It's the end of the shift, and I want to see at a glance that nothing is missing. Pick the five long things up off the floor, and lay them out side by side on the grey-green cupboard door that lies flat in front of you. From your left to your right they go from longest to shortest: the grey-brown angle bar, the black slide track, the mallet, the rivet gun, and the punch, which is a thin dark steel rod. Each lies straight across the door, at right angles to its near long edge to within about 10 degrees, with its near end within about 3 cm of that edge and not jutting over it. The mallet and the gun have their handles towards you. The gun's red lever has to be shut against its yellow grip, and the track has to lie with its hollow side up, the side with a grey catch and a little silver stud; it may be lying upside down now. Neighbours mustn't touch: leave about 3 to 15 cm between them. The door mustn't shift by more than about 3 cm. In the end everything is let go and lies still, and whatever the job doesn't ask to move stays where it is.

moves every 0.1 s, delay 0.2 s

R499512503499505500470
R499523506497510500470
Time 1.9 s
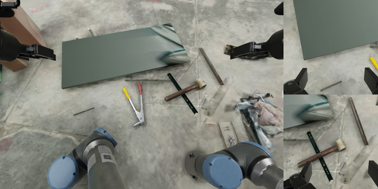C565 R591585326499589546600501500087 L412585325499588547600501500088

R497546512494519500471
R496559516493524501486
R495571518492529502500
R496571519492529503500
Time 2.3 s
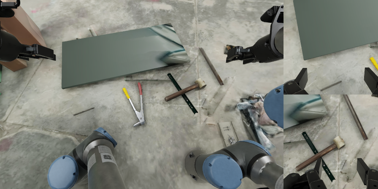C565 R591595329506591541599501484058 L412585325499588547600501500088

R495572519491530504500
R495572519492530504500
R495573518492530505500
R495573518493530505500
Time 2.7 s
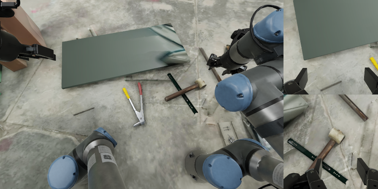C565 R589622336515595527586501449058 L412585325499588547600501500088

R495570517494528506500
R495568516495526506500
R496562513496521505500
R497557511497518505500
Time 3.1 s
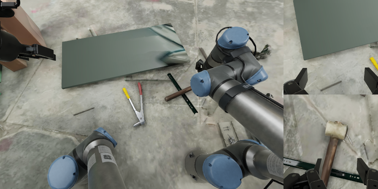C565 R587648342516598513562500421058 L412585325499588547600501500088

R498541506498511503500
R499529503499507502500
R500513501
R500506500
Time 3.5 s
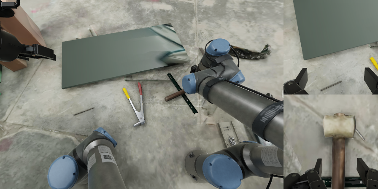C565 R586666346513599507545500411058 L412585325499588547600501500088

hold
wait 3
R500507499
R501515499
R501521498
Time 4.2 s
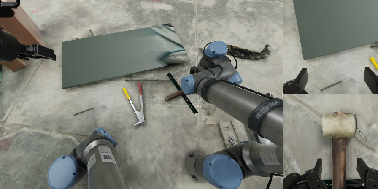C565 R586669346513599506543500410058 L412585325499588547600501500088

R501521499
R501520499
R501519500
R501517499
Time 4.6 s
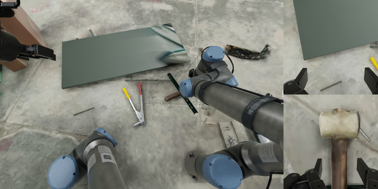C565 R586675345513599506543500410058 L412585325499588547600501500088

R501516499
R501510499
R500504500
hold
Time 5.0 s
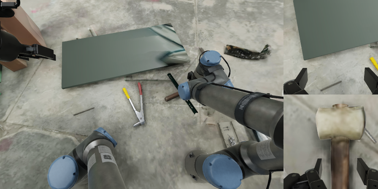C565 R586682345513599506543500410058 L412585325499588547600501500088

hold
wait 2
R500500501500501500460
R500499501500501500460
R500500500500501500460
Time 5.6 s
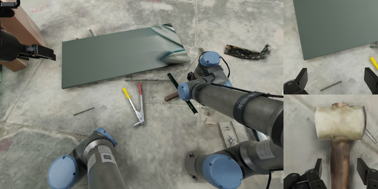C565 R586682345513599506543500410057 L412585325499588547600501500088

R500500500500500500460
R500500500500500500471
R500500500500500500471
R500488500500500500471
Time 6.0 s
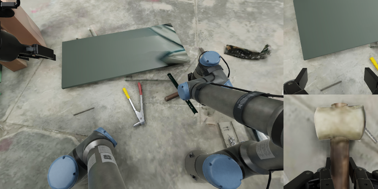C565 R586682345513599506542500409029 L412585325499588547600501500088

R500475501
R494452506500497500490
R489439509500495500490
R475436520501490500490
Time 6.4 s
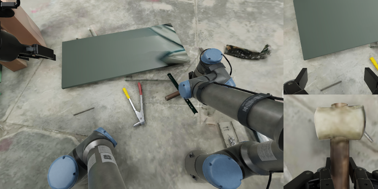C565 R586678345513599506542500409029 L412585325499588547600501500088

R466442528501487500490
R452459539500482500490
R447470543500479500490
R441488546500477499490
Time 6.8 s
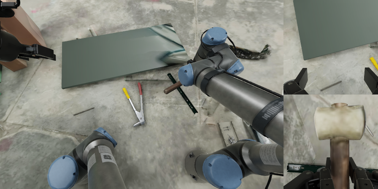C565 R579657351512599507551500414029 L412585325499588547600501500088

R441495547501477499490
R441501547500477499490
R441500548500477500490
R440500548500477500490
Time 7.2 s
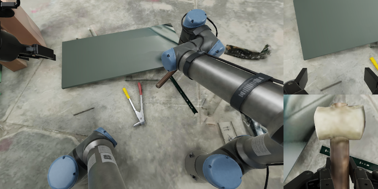C565 R555650370510599511575500434029 L412585325499588547600501500088

R440501548501477500490
R440501547501477500490
R440501547500477500490
R440501547500477500490
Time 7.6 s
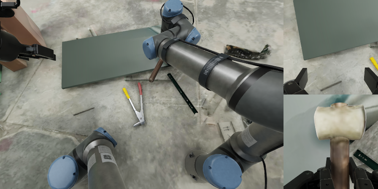C565 R534650387506599514591500459029 L412585325499588547600501500088

R440501548500477500490
R440501547500477500490
R439501548500477500490
R441505546501477500490
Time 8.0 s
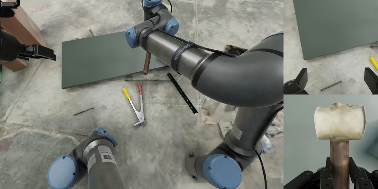C565 R512649405502599516599500487029 L412585325499588547600501500088

R442510545501477500490
R455527535500482500490
R465540528500487500490
R482546514500493500490
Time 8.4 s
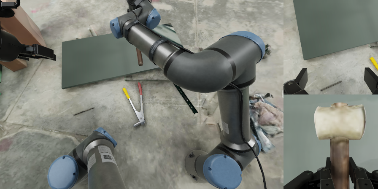C565 R490652422497599516599500516029 L412585325499588547600501500088

R490541507500496500490
R498528501
R500521500
R500509500
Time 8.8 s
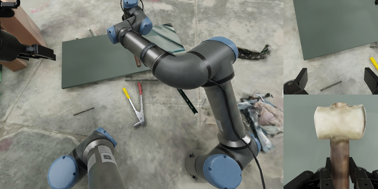C565 R483666427496599516597500525029 L412585325499588547600501500088

R500505500
R500501500
hold
hold
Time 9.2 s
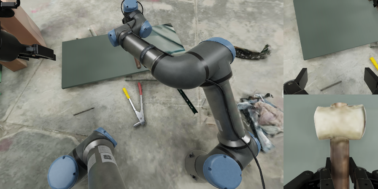C565 R483670427496599515597500525029 L412585325499588547600501500088

R500501500500500500527 L508506499499508499500
R500500500500500500527 L517513497497516498500
R500487500500500500527 L532525495494530497500
R501475500500500500520 L542533493492538497500
R511452498501500500509 L549539491491545497500
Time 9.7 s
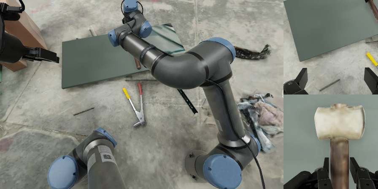C565 R483670427496599515597500525041 L416588324507589545599499487088

R521439496 L550540491490546498500
R545446491 L550540491490547500500
R560463487 L550540490490547501500
R573485484 L549539490490547503500
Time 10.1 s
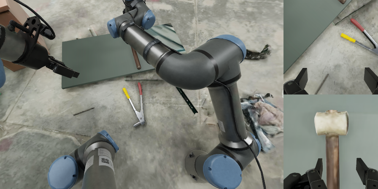C565 R488653426496599516597500525056 L433602321529593523577492437088

R575496484 L548539490490546504500
R577505484 L548539491491546506500
R577505483501501500500 L547539491493546506500
R576505483 L548539492494546508500
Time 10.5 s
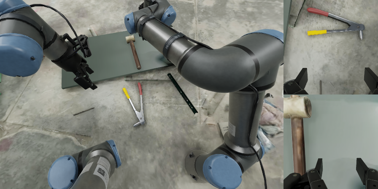C565 R514648420496599516597500525056 L452616317530595492529483406088

R577504483 L547538492494546508500
R576505483501500501500 L547538492495545510500
R576505483 L546539492496545510500
R576505483 L547543493499545510500
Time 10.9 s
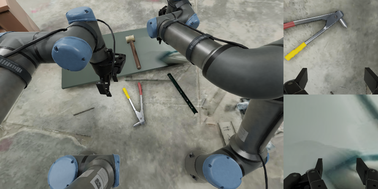C565 R542650414496598517597500524056 L469631314510596472474475407088

R577505483 L547546494499545510500
R577506483501500500500 L542551494501540509500
R576506483 L537554494501535508500
R576506483 L527555496502525505500
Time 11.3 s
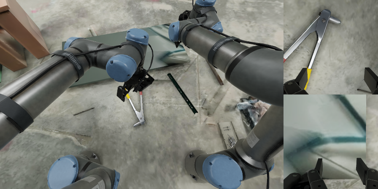C565 R570652408495598518597500524056 L486647312481594473431467435088

R576505483 L520554497501519504500
R577506483501500500500 L509542498501509503500
R577506483 L504531499500505502500
R569506484 L500514500
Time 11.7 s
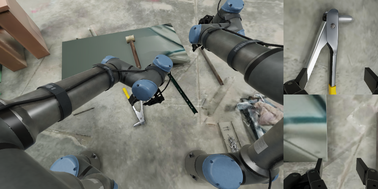C565 R598654402495598519597500524056 L496666310467593483417463458088

R562504486 L500507500
R543505489
R531504493
R514502497
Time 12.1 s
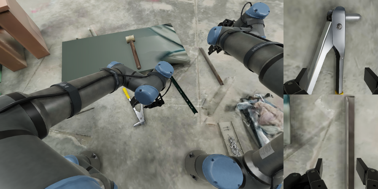C565 R622656396495598519597500524056 L496672310466593484416462460088

R507501499
hold
hold
L501508499
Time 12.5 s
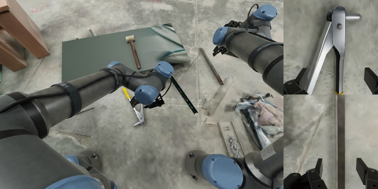C565 R627657395495598519597500524056 L496672310466593484416462460088

L501516498
L500523497
L499524497
L491519499502499495500
L484513500504499490500
